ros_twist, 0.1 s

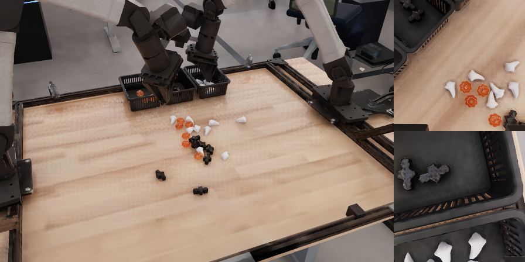R 299 -165 38, 5 26 -96, 97 -25 -1, 27. L 82 56 116, 29 -37 -88, -76 -65 2, 18. Camera -727 264 595, 77 -29 -57, -35 -94 0

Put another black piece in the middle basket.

right_twist: {linear: {x: -0.032, y: -0.049, z: 0.229}, angular: {x: 0.08, y: -0.07, z: 0.01}}
right_gripper: {position: 0.027}
left_twist: {linear: {x: 0.288, y: -0.083, z: 0.024}, angular: {x: -0.16, y: -0.11, z: -0.53}}
left_gripper: {position: 0.000}
